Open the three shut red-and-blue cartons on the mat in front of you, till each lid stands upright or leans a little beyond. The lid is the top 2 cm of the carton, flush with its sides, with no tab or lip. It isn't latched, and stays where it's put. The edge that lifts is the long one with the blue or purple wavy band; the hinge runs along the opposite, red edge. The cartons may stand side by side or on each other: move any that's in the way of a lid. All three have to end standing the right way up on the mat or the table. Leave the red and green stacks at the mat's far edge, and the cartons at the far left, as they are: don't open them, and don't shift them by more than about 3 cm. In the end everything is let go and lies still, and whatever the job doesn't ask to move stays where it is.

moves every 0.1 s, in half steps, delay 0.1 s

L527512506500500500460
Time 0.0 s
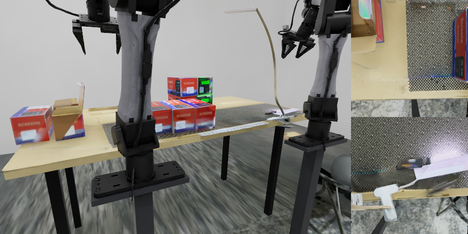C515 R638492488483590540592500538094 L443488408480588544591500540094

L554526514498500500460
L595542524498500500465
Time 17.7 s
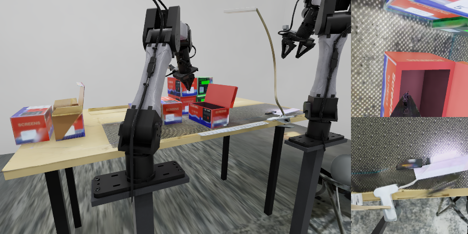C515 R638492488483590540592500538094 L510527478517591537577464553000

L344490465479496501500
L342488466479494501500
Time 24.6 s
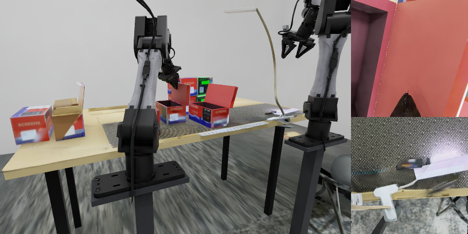C515 R638492488483590540592500538094 L502526488531584544567448553000

L500492502
L500494500
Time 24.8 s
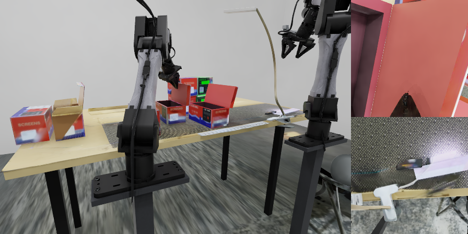C515 R638492488483590540592500538094 L502525489531584544567447552000

hold
hold
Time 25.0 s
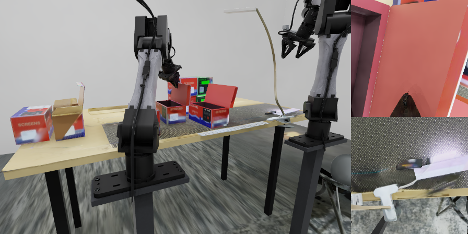C515 R638492488483590540592500538094 L502525489531584545567447552000

L499502496
L499504496
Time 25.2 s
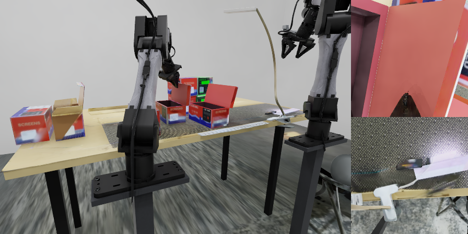C515 R638492488483590540592500538094 L502525489532584545567447552000

L499502496
L499504496
L499502496
L499504496
L499502496
L477490483496502501500
L457476472
L422482435486504507500
L392484406481506512500
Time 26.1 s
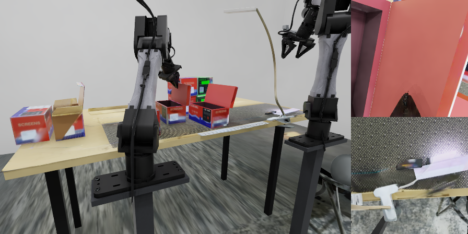C515 R638492488483590540592500538094 L500526487532585542568448553000

L370486378478506516500
L369482366476510517500
